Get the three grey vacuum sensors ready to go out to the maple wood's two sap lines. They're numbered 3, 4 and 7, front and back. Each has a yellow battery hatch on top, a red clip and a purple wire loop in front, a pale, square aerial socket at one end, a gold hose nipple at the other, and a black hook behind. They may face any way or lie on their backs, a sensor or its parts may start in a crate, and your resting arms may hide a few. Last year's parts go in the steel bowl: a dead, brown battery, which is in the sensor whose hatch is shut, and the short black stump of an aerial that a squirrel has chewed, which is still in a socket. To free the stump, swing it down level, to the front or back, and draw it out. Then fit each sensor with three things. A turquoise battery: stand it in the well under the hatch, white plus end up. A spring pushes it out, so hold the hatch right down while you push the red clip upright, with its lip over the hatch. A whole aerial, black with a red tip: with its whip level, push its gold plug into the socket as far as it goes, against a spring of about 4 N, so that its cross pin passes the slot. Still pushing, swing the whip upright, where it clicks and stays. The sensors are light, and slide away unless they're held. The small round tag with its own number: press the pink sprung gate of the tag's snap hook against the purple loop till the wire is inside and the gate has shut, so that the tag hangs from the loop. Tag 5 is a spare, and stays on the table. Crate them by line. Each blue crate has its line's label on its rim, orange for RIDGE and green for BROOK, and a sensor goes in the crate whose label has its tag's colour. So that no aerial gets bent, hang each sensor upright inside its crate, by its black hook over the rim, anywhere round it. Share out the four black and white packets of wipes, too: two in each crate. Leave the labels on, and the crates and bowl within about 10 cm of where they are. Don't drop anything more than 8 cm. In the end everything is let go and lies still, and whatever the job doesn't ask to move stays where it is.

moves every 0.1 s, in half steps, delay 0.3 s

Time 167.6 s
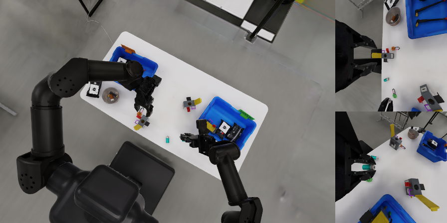C580 R515762261452584527587542524022e558671175 L459734291481594472586502449053e409628299

R432482523530482517490
R433482521530484517490
R430482520531484514490e494514502
R430482523531484514490e492518509
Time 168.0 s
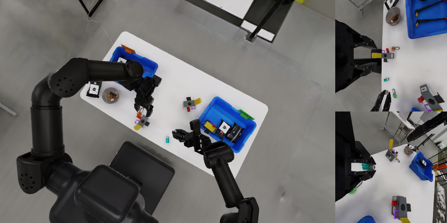C580 R503759266440572535578545543022e558674173 L459734291481594472586502449053e409628299

R431484522532484516490
R435486524534488515490
R436490521532490513490
R432486523534490515490
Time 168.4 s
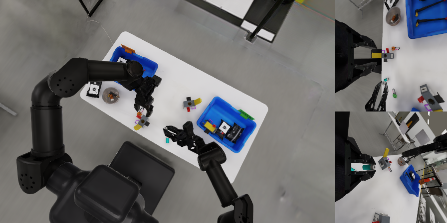C580 R487754271426553543566539565022e555679173 L459734291481594472586502449053e409628299

R434488525534490515490
R435492524534492512490
R436494525534494512490
R441494524532496513490
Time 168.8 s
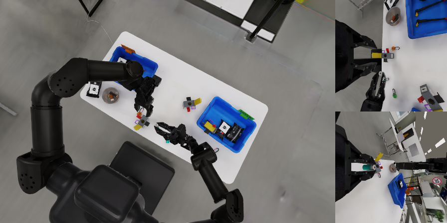C580 R475752276419536547558528577022e551687175 L459734291481594472586502449053e409628299

R466496518519498508490e472528526
R475500516518500507490e474522525
R470496520522500506490
R462502516519500506490
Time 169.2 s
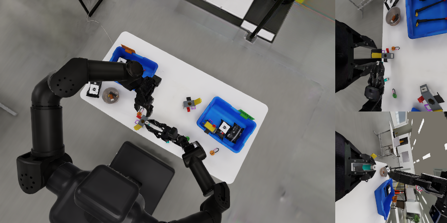C580 R462750279415517549552514584022e542698180 L459734291481594472586502449053e409628299

R478502514514502505490
R490508513508502504490
R496512511
R496512508506500501490
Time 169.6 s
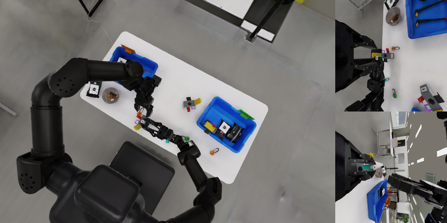C580 R455750282414507550551504586022e536703185 L459734291481594472586502449053e409628299

R498508507
R499510508
R499508508504502502490
R496506508
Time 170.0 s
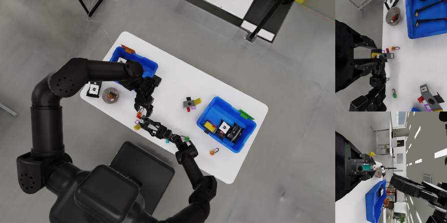C580 R453753283414504550551502586022e531707187 L459734291481594472586502449053e409628299

R498504507
R502498506
R502494506
R502494506
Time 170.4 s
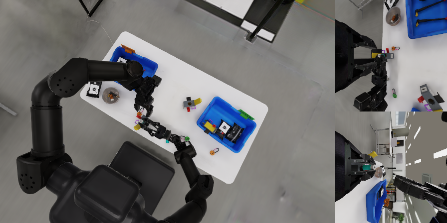C580 R452756283414502551551501586022e528709188 L459734291481594472586502449053e409628299

R502494506
R502492506
R501494504
R501496504
R502498503
hold
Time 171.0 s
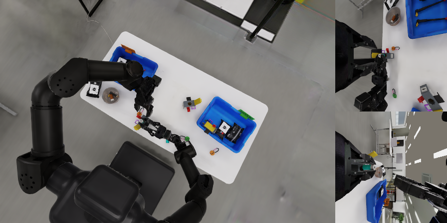C580 R452756283414502551551501586022e528709188 L459734291481594472586502449053e409628299

hold
hold
hold
R501506502502500503490
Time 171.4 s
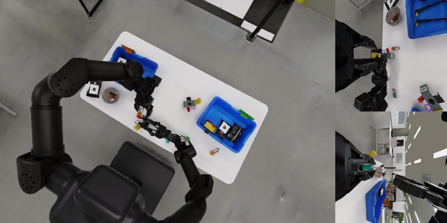C580 R453755284414502551551501586022e527709188 L459734291481594472586502449053e409628299

R502512506506502508490
R500514503502502506490
R500518497
R502514499
R499512498
R499512498
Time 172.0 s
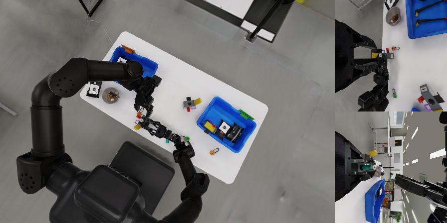C580 R453757284414498552552500586022e522711190 L459734291481594472586502449053e409628299

R499514498
R499512498
R500508497
hold
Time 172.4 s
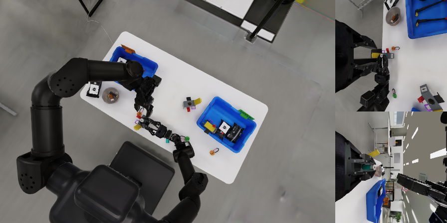C580 R453759285414497552552500586022e520712191 L459734291481594472586502449053e409628299

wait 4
R499506498
R499512498
R498512501
R500508500500500500514
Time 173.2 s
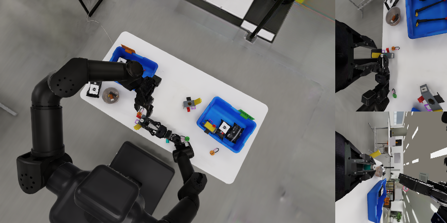C580 R453760284414498552552500586022e519713191 L459734291481594472586502449053e409628299

R500502500500500500513
R500502500499500498511
R500502500499500498505
hold
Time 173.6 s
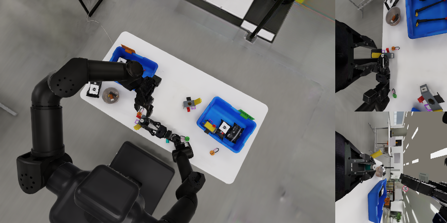C580 R453761284414497552552500586026e517713192 L459734291481594472586502449053e409628299

hold
hold
hold
hold
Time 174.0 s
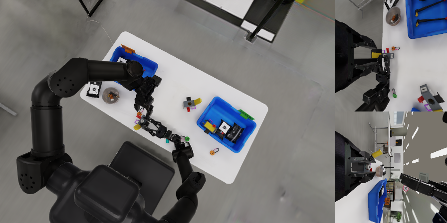C580 R453761284414498552552500586033e519713191 L459734291481594472586502449053e408628299

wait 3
R519480488 L478500514
R536458478 L453500528
R535438484500500497500 L450500530
R513426490500500497500 L458500524
R505420494500498497500 L463500520
R502422493493498488540 L459500526
R503422498488498477540 L456500528
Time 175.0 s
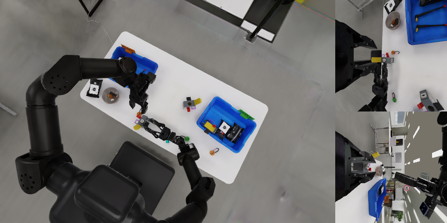C580 R459754281415501553553501585034e531707185 L452734296481594472586502449053e403628300

R498428497491498482540 L465500524
R498430497490498480540 L483500510
R502434493484498472531e554410499 L497498502
R506462498486498471520e540428513
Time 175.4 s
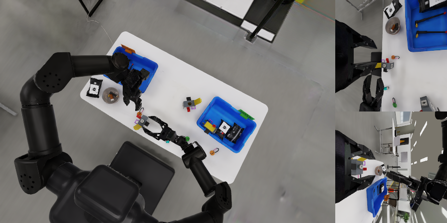C580 R461740280416515552553501585067e546694180 L444734301481594472586502449053e397628301

R499512496486498471508
R499552496482500473500 Le494508502
R497558500485498474500 Le494508502
R497564500485498474500
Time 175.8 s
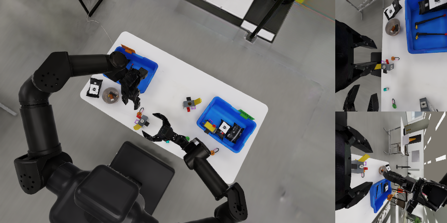C580 R462734280421537549553500585103e554680180 L442734302481594472586502449053e396628301

R497564502485500474500
R497558502486500478500
R497546502491500484500
R500540503493500488500
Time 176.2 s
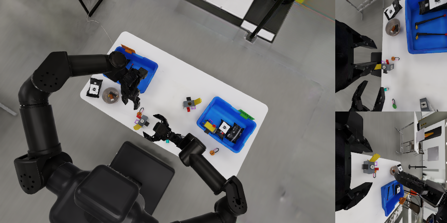C580 R463749279433561542553499585104e553679188 L442734301481594472586502449053e395629301

R498522501495500494500e494494522
R500516503e496496515
R500520503499500498500
R498522501
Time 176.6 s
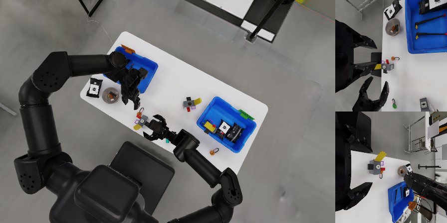C580 R462757279438569538553500585104e551680193 L442734301481594472586502449053e395629301

R496516501
R497516500
R497516500499500498500
R497516500
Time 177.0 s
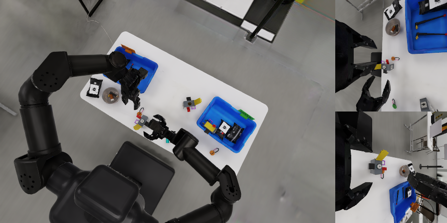C580 R463761279439570538553500585104e550680196 L442734301481594472586502449053e395629301

R496512501
R497508500
hold
hold
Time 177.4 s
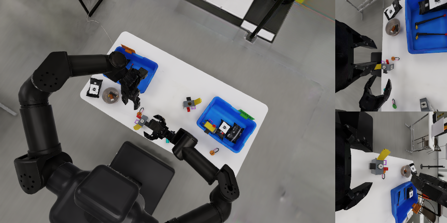C580 R463764279440571538553499585104e550681196 L442734301481594472586502449053e395629301

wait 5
R483516510
R470530517500502500500
R474528512
R484524509498502501500
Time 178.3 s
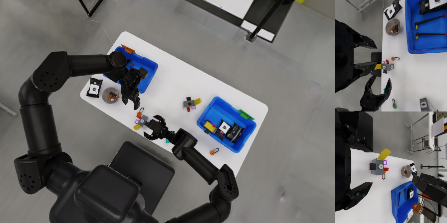C580 R462765280440571538553500585104e549682197 L442734301481594472586502449053e395629301

R484522509
R483520508
R488516507500502500500
R492512506
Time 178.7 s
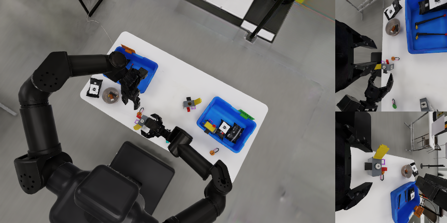C580 R457770283440570538554500584104e545686200 L442734301481594472586502449053e395629301

R491510504
R495506504
R494508502
R494510505
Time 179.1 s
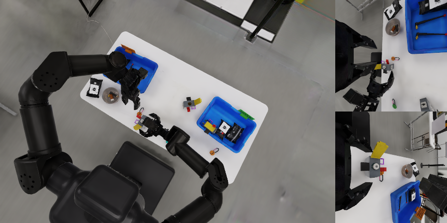C580 R454773284440570539555500584104e542688202 L442734301481594472586502449053e395629301

R491510504
R497506502500500500460
R499502498500500500460
R500502497500500500460
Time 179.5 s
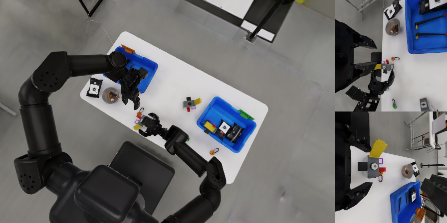C580 R453775285440570539555500584104e541689203 L442734301481594472586502449053e395629301

R502502499500500500460
R500502497500500500460
R502502496499500498460
R502502496497500500460
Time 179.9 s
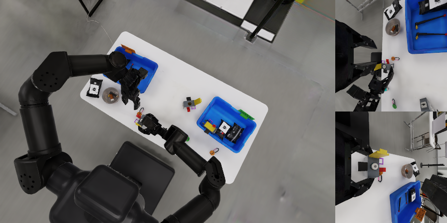C580 R452775285440570539555500584081e540690204 L442734301481594472586502449053e395629301

hold
hold
hold
hold
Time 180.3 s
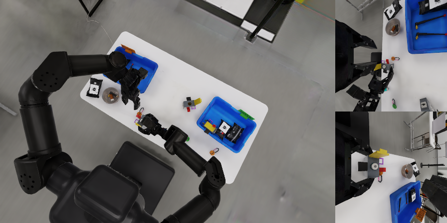C580 R452775285440570539555500584081e540689204 L442734301481594472586502449053e395629301

R502472499
R503440498500498500490
R510436500506482501490
R514450499507466502490
R528474491503464500490
R534484489504466499490
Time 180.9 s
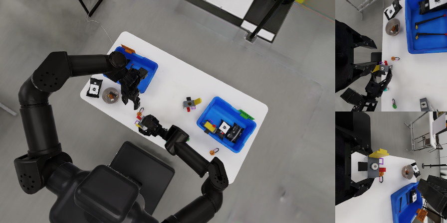C580 R454770283439571535552502585081e543686203 L442734301481594472586502449053e395629301

R520488500504480499490
R516494498503482500490
R514494492504476502490
R518496497503480500490
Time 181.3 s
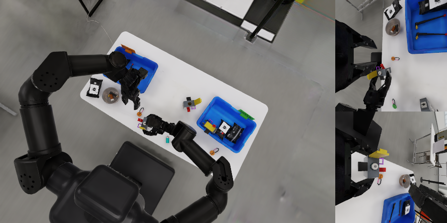C580 R459766279433571520530501595081e545680205 L442734301481594472586502449053e395629301

R508494501503488500490
R502494503504488502490
R504498499503486500490
R506500501503486500490
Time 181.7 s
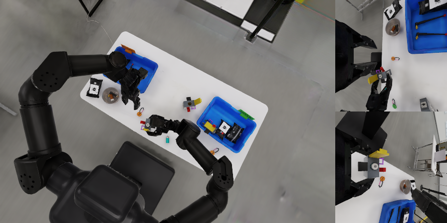C580 R463767277431571511517501599081e545679206 L442734301481594472586502449053e395629301

R506498501504486502490
R506500501503486500490
R503500500501490502490
R495494504
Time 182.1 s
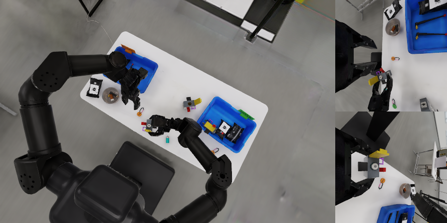C580 R464767276430571504507501600081e544679207 L442734301481594472586502449053e395629301

R496494505
R494494505
R492492503
R492492503
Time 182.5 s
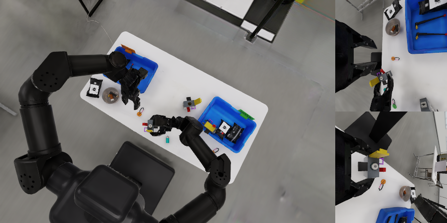C580 R466768275430571501502501600081e543680209 L442734301481594472586502449053e395629301

R495494504
R498496504
R497498502
hold
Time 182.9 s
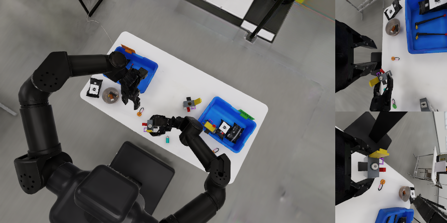C580 R465768275429571501502501600081e543680209 L442734301481594472586502449053e395629301

hold
hold
hold
R500510500
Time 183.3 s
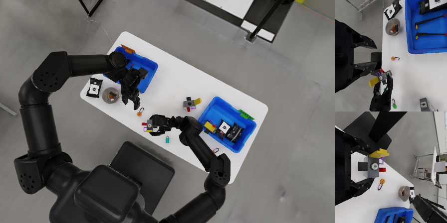C580 R465768276429570501501500600081e543680209 L442734301481594472586502449053e395629301

R502520499500498500490
R502522499
R503520498500498500490
R502518496
R504514495
R502514496
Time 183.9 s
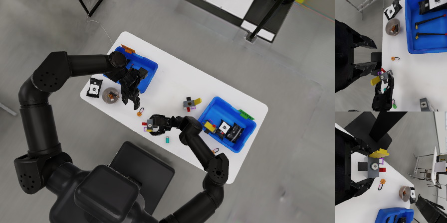C580 R465770276429570501501499600081e542682209 L442734301481594472586502449053e395629301

R500516497
R499516496
R501510494500500500520
R502506496500500500520
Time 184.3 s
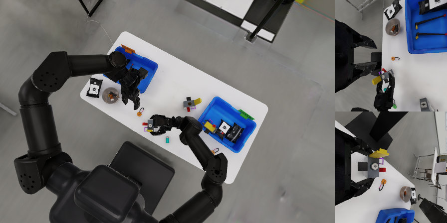C580 R465773276429570501500499600081e541683210 L442734301481594472586502449053e395629301

R503504498499500498517
R505506496499500498509
R502504496
R502504496
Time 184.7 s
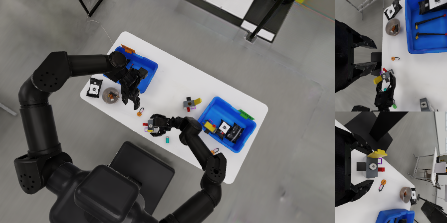C580 R465774276429570501500498600097e540684210 L442734301481594472586502449053e395629301

R505504496
R503504498
R503502498
hold
hold
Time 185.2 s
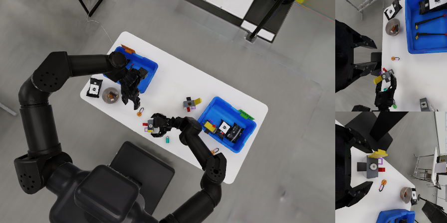C580 R465774276429570501500498600100e540684210 L442734301481594472586502449053e395629301

hold
hold
R517482500 L499506498501484502460
R536466501 L500510497505468504460
R548452504500504500500 L496508495506466505460
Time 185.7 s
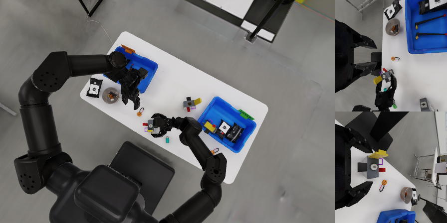C580 R465774276429570501500499600100e541683209 L442734301481594472586502449053e395629301

R548444501 L497506492504470505475
R540454500501504502500 L496504495502476503488
R524460485500518500500 L496506495504472505500
R515464464500530500500 L499508496504466505500
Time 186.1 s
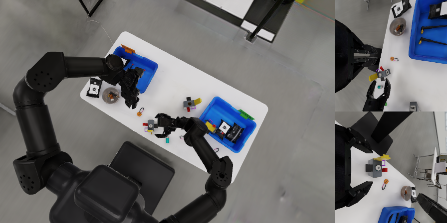C580 R473768275429570501501500600100e545679206 L443736301485595471595505469007e391627301

R506464448501532502500 L498510494504464505500
R497470440498532501500 L498508494504462505500
R489474438498530501460 L498508491502462506500
R486478438500530500460 L498508494502462506500
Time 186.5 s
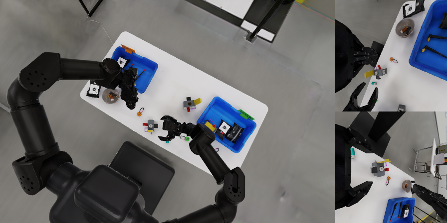C580 R479760270431571513517499598100e553673194 L443738300489595470599509491000e388625300

R476492438498532501460 L498510494502464506500
R467502440500532503460 L498508494501464504500
R474502462500518503460 L500508493501462504500
R487500482497504502460e502494496 L499510496500462507500
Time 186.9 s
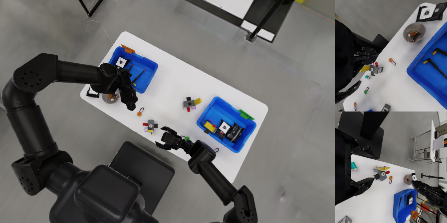C580 R479756259436571530541499591070e559669178 L443740298494595469597513520000e386623299

R498498501500500500461e502494506 L498510494500464507500
R501498504502500499474 L501510494499464506500e488506501
R500498503500500500489 L500508493499462506500e488508501
L502510493498462504500
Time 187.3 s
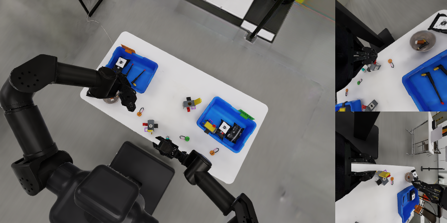C580 R476757252439571536551500586018e560668171 L442742297498595468587517547000e385622299

L501510492498464504500
L502510493498462507500
L501508492498464507500
L504510495498464507500
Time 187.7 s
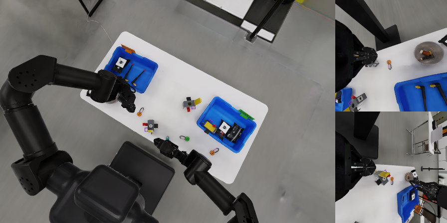C580 R476757253439571536551500586000e560668171 L442744296504595468569521569000e383623299

L502510493496462505500
L502510496496462505500
L500510497495464506500
L502510499495464506500
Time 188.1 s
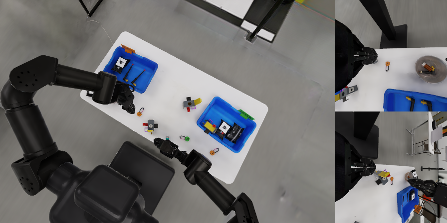C580 R476756253439571536551500586000e560668171 L442746294508594467546526585000e383624299

L502510499496462505500
L503510498495462506500
L502510496493462508500
L502510499495464506500e485524504
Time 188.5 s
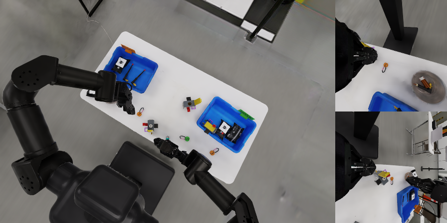C580 R476756253439571536551500586000e560668172 L443748292513593467520531593000e383627300

L502510499494464505500e482524503
L503510498492462506500
L500506500495478504500
L497504502
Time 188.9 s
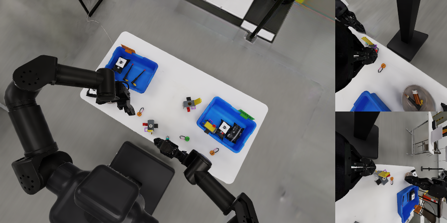C580 R476756253439571536551500586000e560668172 L443751291519592466488536592000e381631301

L498502504
hold
hold
L500506500498484504500
